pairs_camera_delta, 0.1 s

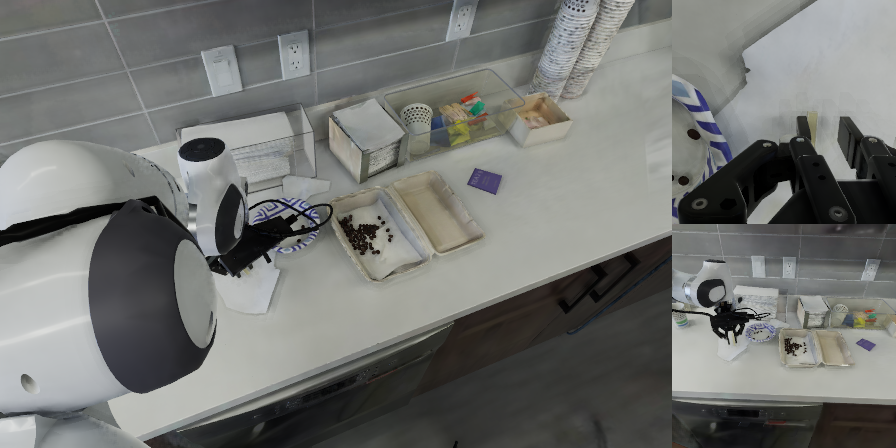R -200 93 921, 1 60 80, -73 55 -41, 28. Camera 998, 0 -60 -80

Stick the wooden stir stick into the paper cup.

position x=-1 y=+3 z=+17 rotation rx=+0.5 ry=-0.8 rz=+0.3 grip=-1
